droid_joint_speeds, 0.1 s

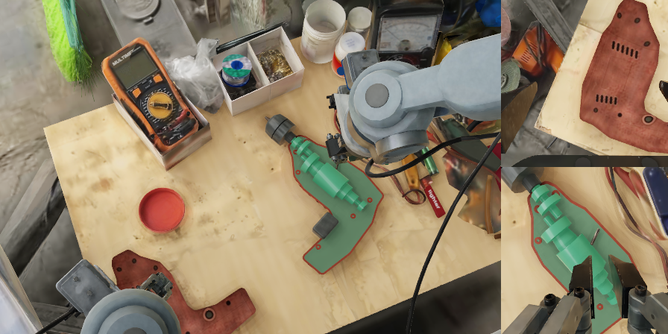R joints 30 40 -95 112 153 -6 56, 395 -207 87, 14 -4 -99, -20 -98 1, 16. L joints 11 -32 56 -135 -128 -13 -87, 295 192 120, 26 12 -96, 40 -92 -1, 100. Camera 124 73 1014, 32 -14 -94, -39 -92 0

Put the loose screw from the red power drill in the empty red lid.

[-0.05, 0.02, 0.05, -0.05, 0.06, 0.06, 0.01, 0.86, -0.50, -0.02, 0.52, -0.02, -0.17, -0.21, 0.20, 0.00]
